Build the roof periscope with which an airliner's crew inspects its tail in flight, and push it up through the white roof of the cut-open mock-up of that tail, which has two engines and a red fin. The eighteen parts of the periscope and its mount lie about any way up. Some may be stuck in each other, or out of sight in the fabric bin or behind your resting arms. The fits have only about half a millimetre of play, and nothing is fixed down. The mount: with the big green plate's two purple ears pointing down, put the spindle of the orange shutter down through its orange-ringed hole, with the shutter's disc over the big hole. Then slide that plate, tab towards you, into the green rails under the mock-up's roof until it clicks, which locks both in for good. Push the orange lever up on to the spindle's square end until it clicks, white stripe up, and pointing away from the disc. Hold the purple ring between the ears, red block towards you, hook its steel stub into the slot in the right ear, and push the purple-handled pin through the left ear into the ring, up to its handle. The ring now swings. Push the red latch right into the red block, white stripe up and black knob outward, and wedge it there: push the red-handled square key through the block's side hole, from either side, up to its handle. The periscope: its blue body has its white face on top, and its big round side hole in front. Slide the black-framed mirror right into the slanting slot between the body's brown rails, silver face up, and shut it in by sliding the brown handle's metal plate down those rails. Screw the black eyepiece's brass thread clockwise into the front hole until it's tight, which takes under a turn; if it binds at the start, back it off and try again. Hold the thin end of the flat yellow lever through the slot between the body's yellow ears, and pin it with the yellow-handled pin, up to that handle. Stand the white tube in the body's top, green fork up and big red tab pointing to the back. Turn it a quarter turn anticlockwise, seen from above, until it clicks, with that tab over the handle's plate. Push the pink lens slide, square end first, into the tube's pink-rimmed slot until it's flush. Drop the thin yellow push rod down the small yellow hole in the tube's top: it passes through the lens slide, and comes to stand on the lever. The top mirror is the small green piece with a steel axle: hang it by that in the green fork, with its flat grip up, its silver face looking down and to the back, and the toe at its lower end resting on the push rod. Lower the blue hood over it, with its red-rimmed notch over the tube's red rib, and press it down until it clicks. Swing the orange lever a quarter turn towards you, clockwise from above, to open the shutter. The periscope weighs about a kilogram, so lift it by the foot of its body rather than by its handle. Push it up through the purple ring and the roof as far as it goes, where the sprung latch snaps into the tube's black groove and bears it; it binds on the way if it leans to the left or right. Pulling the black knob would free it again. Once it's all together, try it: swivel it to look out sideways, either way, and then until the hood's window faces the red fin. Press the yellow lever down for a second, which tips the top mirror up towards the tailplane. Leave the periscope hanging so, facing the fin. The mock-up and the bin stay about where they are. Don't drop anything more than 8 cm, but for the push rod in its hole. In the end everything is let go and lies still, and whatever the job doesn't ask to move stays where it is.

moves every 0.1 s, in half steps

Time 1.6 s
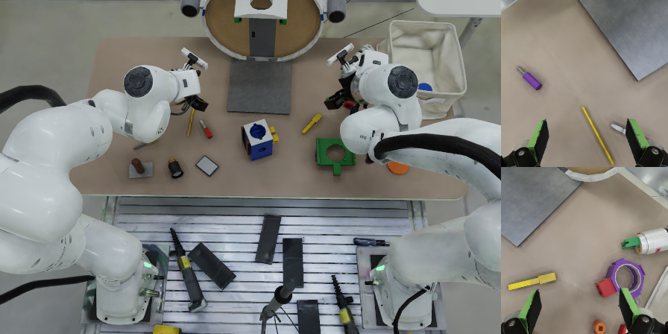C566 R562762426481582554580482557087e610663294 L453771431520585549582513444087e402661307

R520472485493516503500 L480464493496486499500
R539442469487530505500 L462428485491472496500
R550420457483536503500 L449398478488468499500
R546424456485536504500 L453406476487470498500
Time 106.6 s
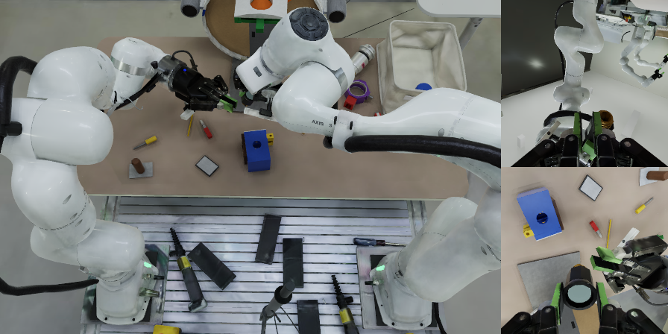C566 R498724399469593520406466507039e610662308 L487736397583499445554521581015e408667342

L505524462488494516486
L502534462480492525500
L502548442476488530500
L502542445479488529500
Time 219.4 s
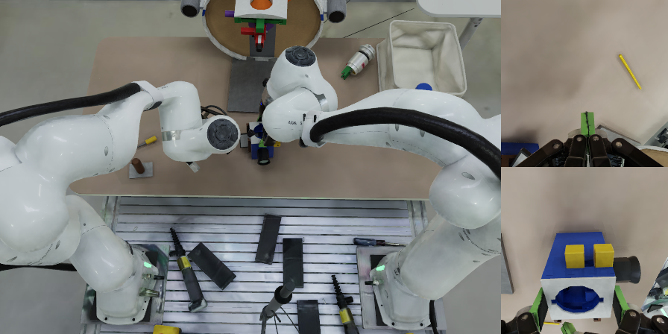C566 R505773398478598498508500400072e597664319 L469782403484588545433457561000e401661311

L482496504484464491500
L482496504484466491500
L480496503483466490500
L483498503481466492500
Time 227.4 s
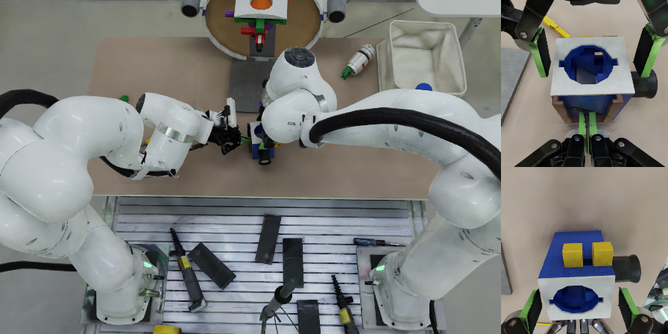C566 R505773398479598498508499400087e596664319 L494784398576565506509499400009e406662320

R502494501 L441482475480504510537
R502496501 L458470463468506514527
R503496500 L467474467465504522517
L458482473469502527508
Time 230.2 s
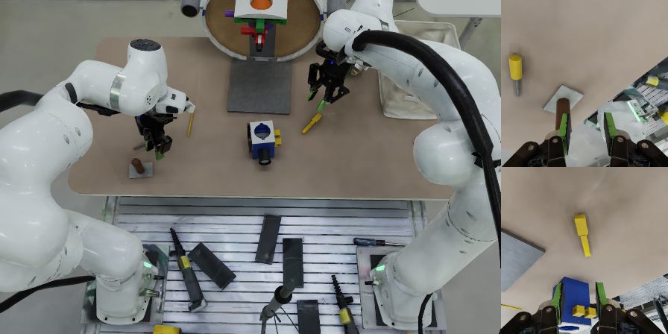C566 R547771422466589469565498424037e598667333 L428773383487595471570488429041e399662299

R525540523497490505500 L466492503501492516500
R514524515498492503500 L474494501501494513500
R515522510499492504500 L473496500501494513500
R518532513499492504500 L472494502502496511500
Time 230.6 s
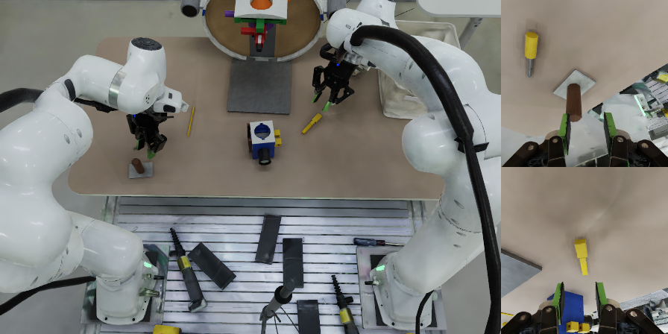C566 R551777425466587466570499428037e595670339 L422772383480593471574495433041e400662299

R514526512498494503500 L479496502501496508500
R507514510 L483498500500496507500
R507512507499496502500 L484498501500498507500
R508514506 L486498502500498507500
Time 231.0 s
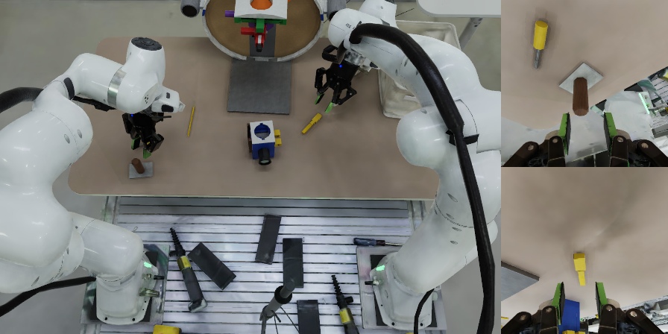C566 R553780426466587464572499430037e594672343 L419771383477593470575498434041e400662299

R505514506499496502500 L487498501500498507500
R505512506 L486498502501498506500
R507510507 L486498502501498506500
R505508506 L492498501
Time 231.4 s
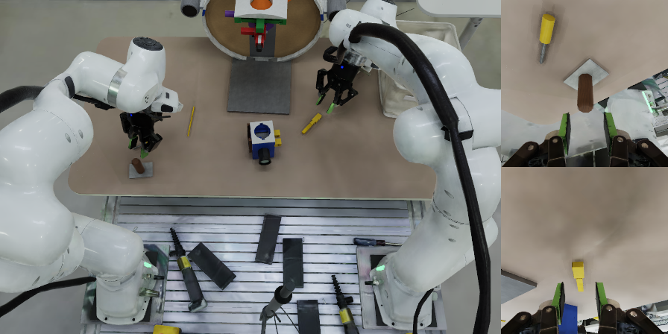C566 R554783427466586463573500432037e593673345 L417771383474592470576501435041e400662299

R500504503 L494498501
R499502502
L497500500
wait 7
R492516494500498500500 L492518494
R485534487 L488538486498498499500
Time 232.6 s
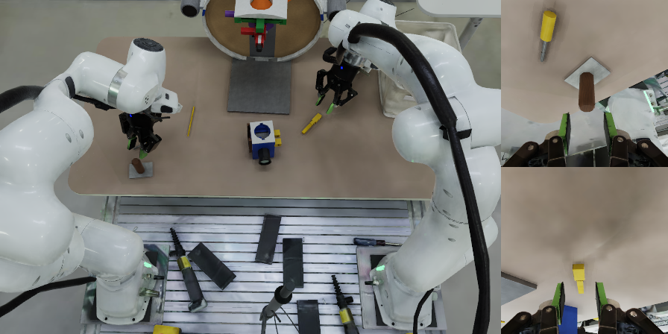C566 R554785426466586462574500432037e593674345 L416773382473591470576501435041e400662299

R486530488 L490532490
R493518493 L493526493
R496506495 L495520494
R496512492 L491530489498498499500
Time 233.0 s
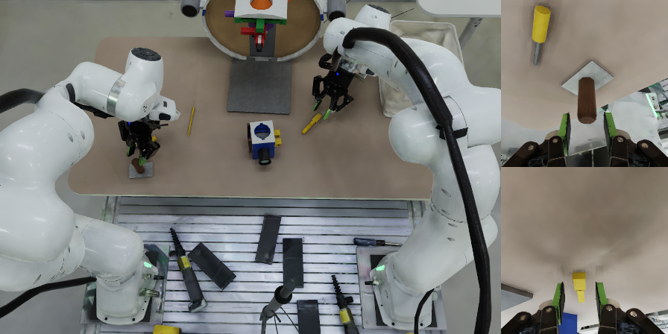C566 R552789425466586462574499432037e592674346 L415778381473591469577500436041e400662300

R496510495 L495520494
R495508497 L497512498
R495508497 L500512497
R495512494 L497516493
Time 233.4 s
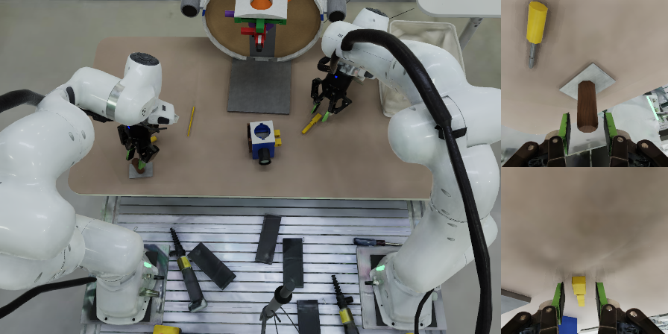C566 R551791424466586462574499432037e591674346 L413782379474591468577500437041e401662301

R496510495 L498512496
L497510498
L497512498
L496516495
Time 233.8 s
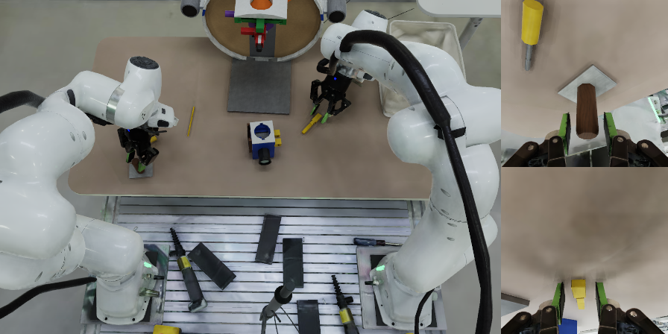C566 R551792424466586463574499432037e591675346 L413784378474591468577500437041e401662301

L497510498
hold
hold
hold
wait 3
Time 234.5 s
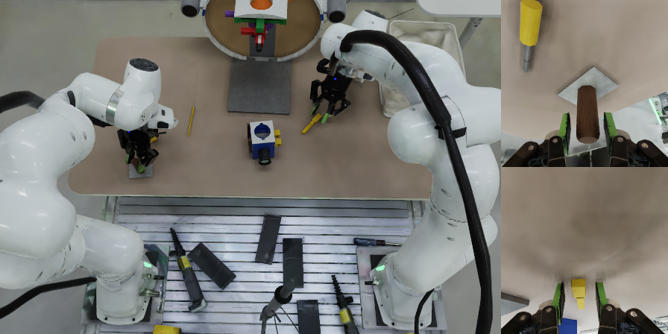C566 R551792424466586463574500432037e591674346 L412785378474591468577500437041e401662301

R500500500502500501462 L500500500500500500460
R502498501502500501462 L500500500500500500460
R500498500499500502465 L500500500500500500463
R500500500499500502475 L500500500500500500474
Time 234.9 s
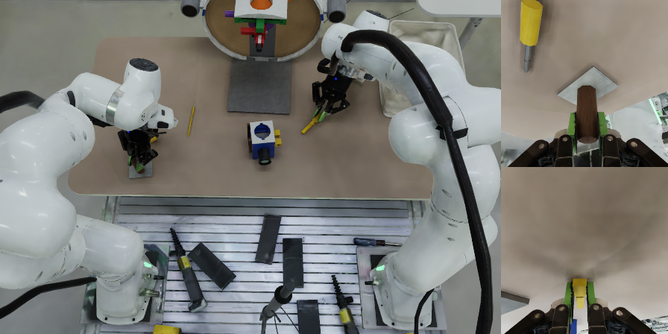C566 R551792423465586463574500432016e592674346 L412785378474591468577500437025e401662301

R499502502500500500484 L500500500500500500476
R500502503500500500484 L500500500500500500476
R500500500500500500484 L500500500500500500476
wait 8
L503470502
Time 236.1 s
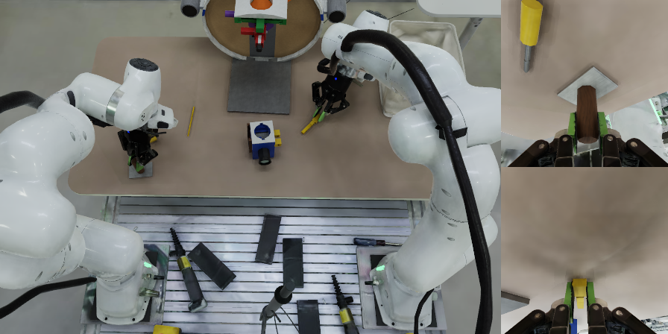C566 R551792423465586463574500432016e591674346 L412785378474591468577500437025e401662301

L505442503500500497490
L522430518496502488490
L537446531492502480490
L534470534491500481490
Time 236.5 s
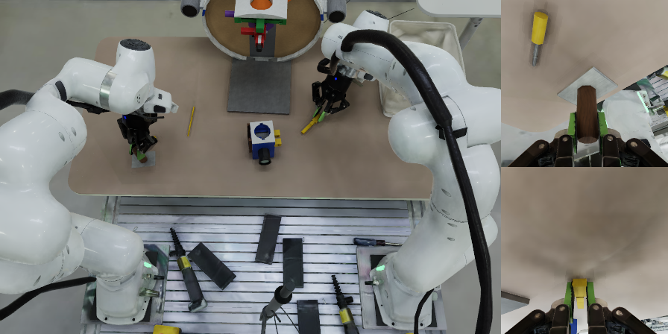C566 R551792423465586463574500432016e591674346 L417773383482593466576491436025e399662300

L538476539490500480490
L544474541490502476490
L546472545490502476490
L550474543490502473490
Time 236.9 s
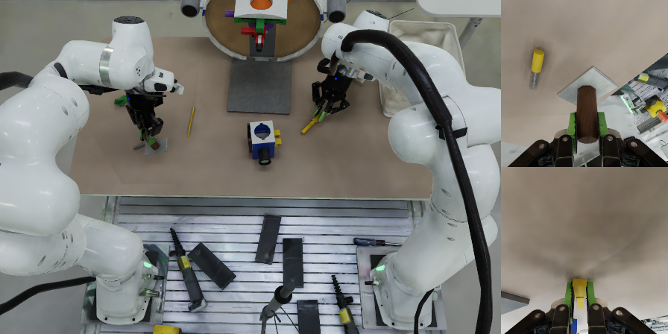C566 R551792423465586463574500432016e591674346 L424768390495592462573477436025e401661309

L555472539490502469490
L544476531493500475490
L547476524493500473490
L560476519493502465490
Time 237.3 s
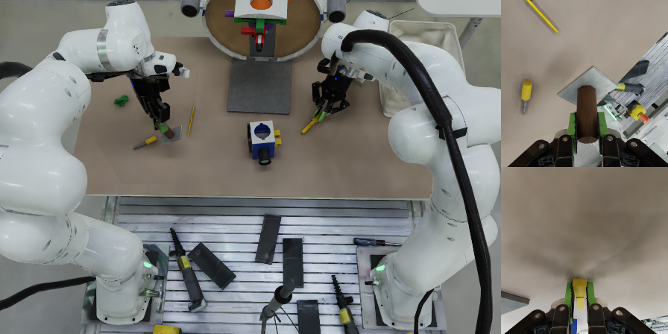C566 R551792423465586463574500432016e591674346 L436763397516589456565457437025e402661317

L564474514495500459490
L563476505496500460490
L563478488497498459490
L560478481499498460490
